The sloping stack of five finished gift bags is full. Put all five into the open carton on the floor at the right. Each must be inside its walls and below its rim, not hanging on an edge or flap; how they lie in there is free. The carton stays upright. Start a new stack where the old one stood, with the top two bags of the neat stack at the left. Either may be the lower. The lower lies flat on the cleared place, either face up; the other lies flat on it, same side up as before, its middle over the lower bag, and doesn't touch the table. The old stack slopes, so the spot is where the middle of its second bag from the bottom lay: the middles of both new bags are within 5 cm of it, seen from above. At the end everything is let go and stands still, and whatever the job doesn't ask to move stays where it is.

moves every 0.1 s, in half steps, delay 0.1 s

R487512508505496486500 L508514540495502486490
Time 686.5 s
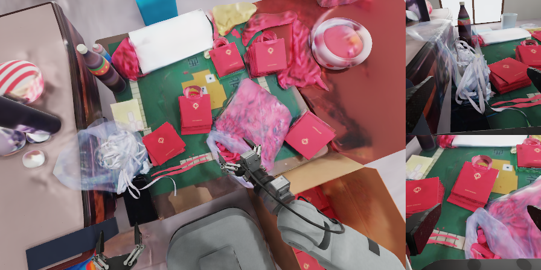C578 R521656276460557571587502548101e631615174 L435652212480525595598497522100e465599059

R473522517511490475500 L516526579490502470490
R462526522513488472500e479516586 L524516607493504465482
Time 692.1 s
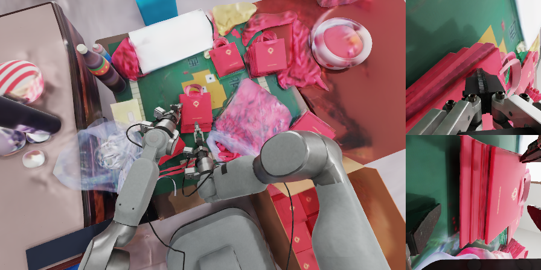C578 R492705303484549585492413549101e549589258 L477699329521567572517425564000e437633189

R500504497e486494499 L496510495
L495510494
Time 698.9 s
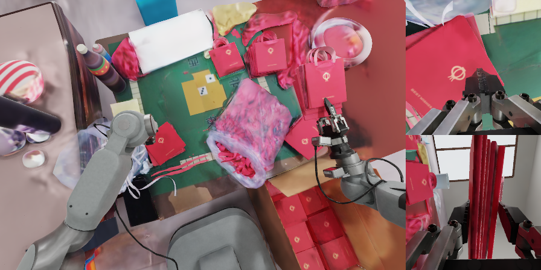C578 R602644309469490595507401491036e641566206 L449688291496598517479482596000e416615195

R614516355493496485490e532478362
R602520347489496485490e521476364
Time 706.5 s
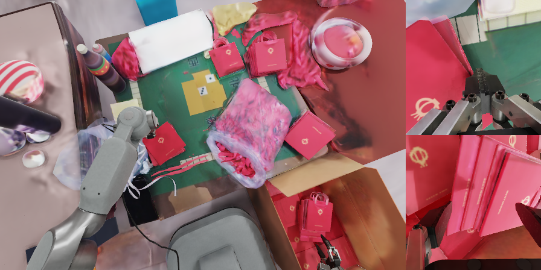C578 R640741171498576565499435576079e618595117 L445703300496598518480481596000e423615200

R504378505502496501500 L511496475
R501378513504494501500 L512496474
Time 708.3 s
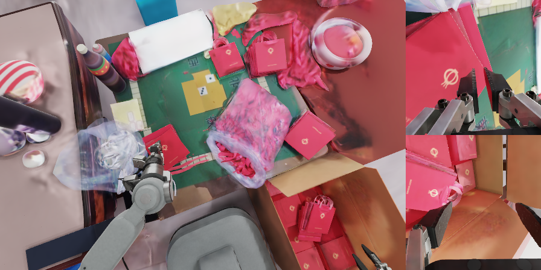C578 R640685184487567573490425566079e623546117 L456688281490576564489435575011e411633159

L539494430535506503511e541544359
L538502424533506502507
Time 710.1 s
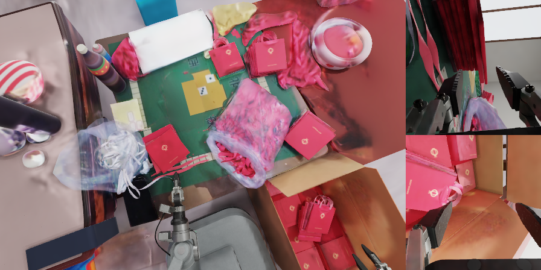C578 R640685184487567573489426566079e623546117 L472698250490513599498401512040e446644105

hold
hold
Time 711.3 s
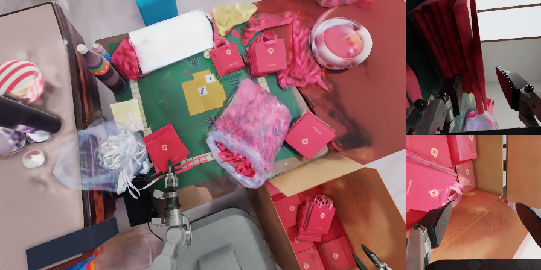C578 R640685184487567573489426566079e623546117 L466697264491512599498401512037e444647114

L502500501500500500477
L502498501500500500471
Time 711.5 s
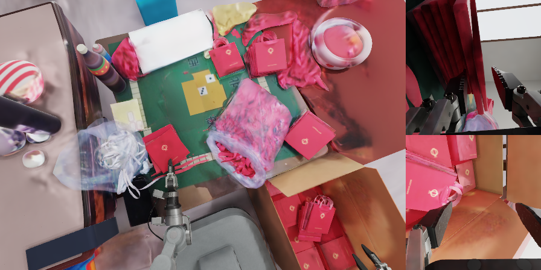C578 R640685184487567573489426566079e623546117 L466697264491512599498401512023e444647115

L503494500500500500483
L501490498498500499487
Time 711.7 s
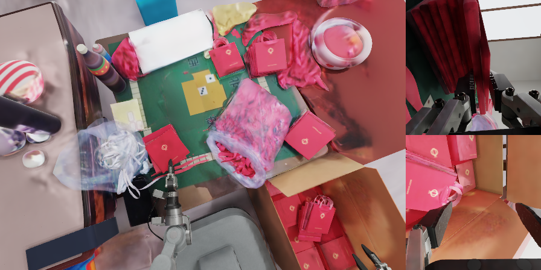C578 R640685184487567573489426566079e623546117 L466697264491512599498401512014e444647115

L501484498497500500488
L514464515496504502488
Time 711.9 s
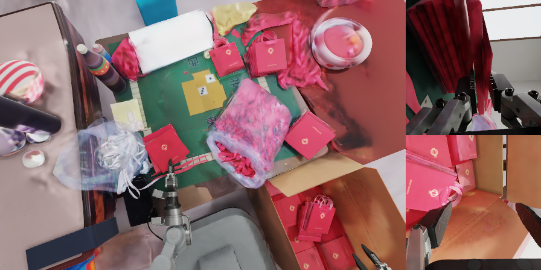C578 R640685184487567573489426566079e623546117 L466696264491513599498401512013e443647114

L526446532494508501490
L545444560491510498490
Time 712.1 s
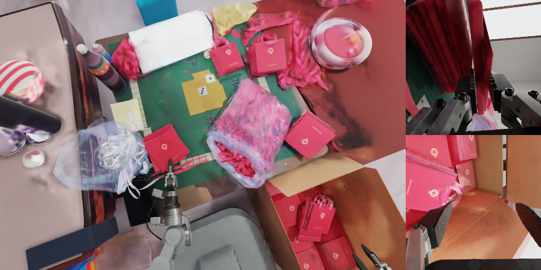C578 R640685184487567573489426566079e623546117 L467693266493516598499401516013e442647115

L555456580486510499490
L566466593486510499490
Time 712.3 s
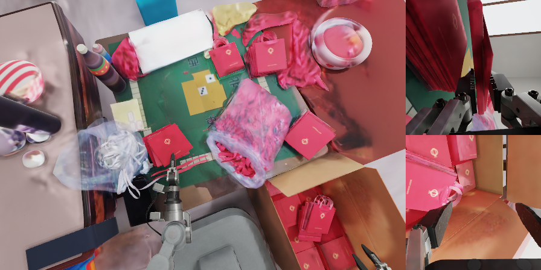C578 R640685184487567573489426566079e623546117 L471690272496521598499402521013e440647119

L568470597486510499490
L568480597483512500490
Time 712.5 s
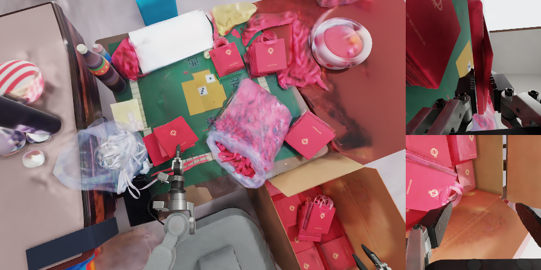C578 R640685184487567573489426566079e623546117 L477688281499527596500404527013e441649128

L568480597482512501490
L563484596482510501490
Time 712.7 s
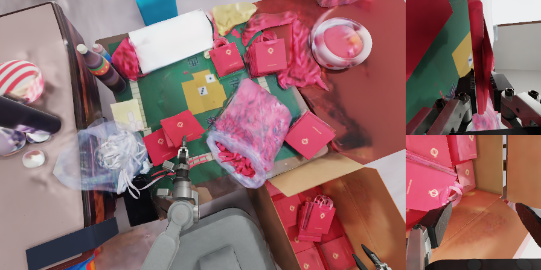C578 R640685184487567573489426566079e623546117 L483687290503534594501406534013e442650138

L564488592482510501490
L550506574482508501490
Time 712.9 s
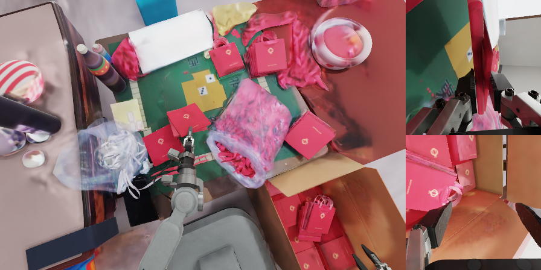C578 R640685184487567573489426566079e623546117 L489686299506541591502409541013e445650149

L539520558482506501490e506480594
L529538541482504501490e496478579
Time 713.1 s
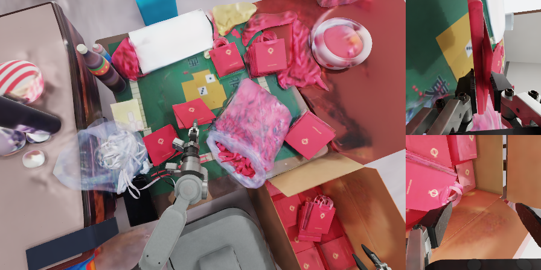C578 R640685184487567573489426566079e623546117 L495688307509549587503413549013e446648161

L523536537485504504490
L514524518490502503490
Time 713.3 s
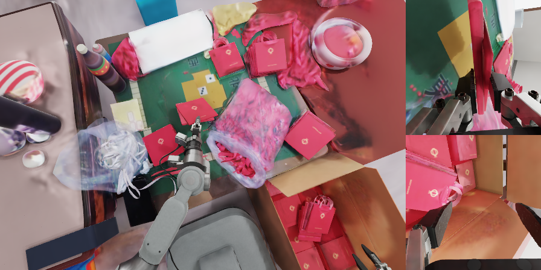C578 R640685184487567573489426566079e623546117 L497691311509553584504415553013e447647167

L506510505
L504504498
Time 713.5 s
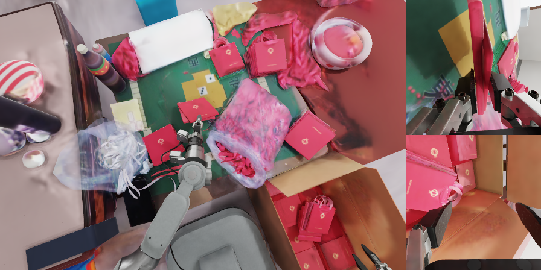C578 R640685184487567573489426566079e623546117 L497692311509555583505416554013e447646169

L506502499
L506500499
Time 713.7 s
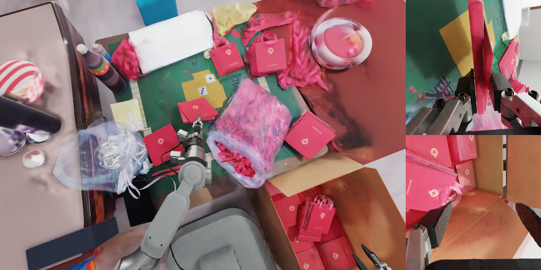C578 R640685184487567573489426566079e623546117 L497692311509555583505416554013e447646169

hold
hold
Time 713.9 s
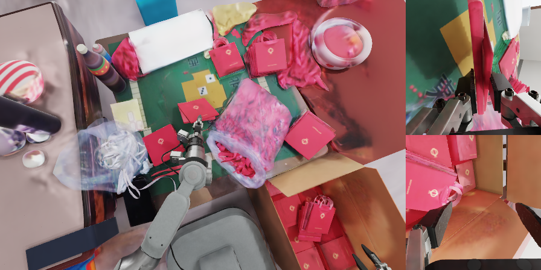C578 R640685184487567573489426566079e623546117 L498692311509555583505416555013e447646169

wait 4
L500508500
L500518500
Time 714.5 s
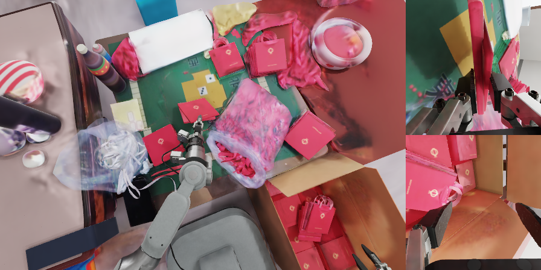C578 R640685184487567573489426566079e623546117 L498692311509555583505416554013e448646169

L500522500500500500514
L500520497e481492513
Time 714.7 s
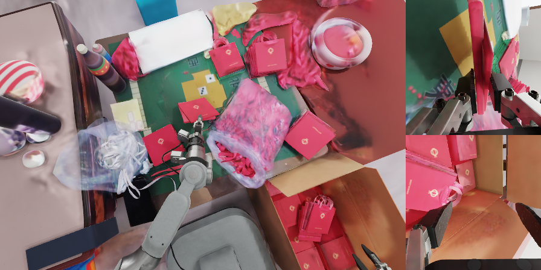C578 R640685184487567573489426566079e623546117 L498693312509554584505416554013e448646169

L499520494500500500514e476490512
L495522494500502503506
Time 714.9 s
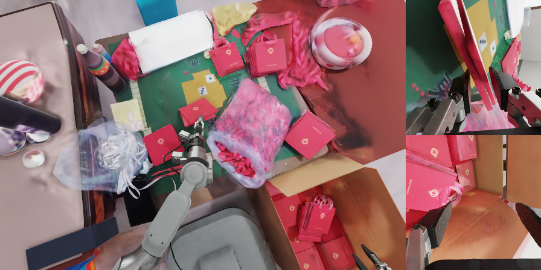C578 R640685184487567573489426566079e623546117 L498695312509554584505416554026e446645170

L495542486499500502511
L495554484497500500509
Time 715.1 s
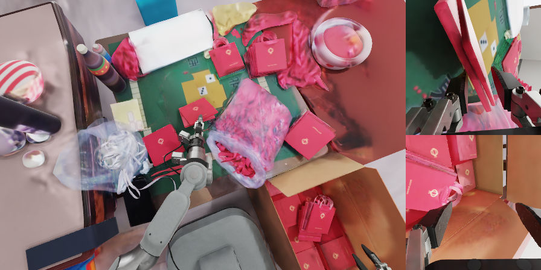C578 R640685184487567573489426566079e623546117 L498696311509554584505416553029e446645170

L498564479497500500515
L499560482497500500510
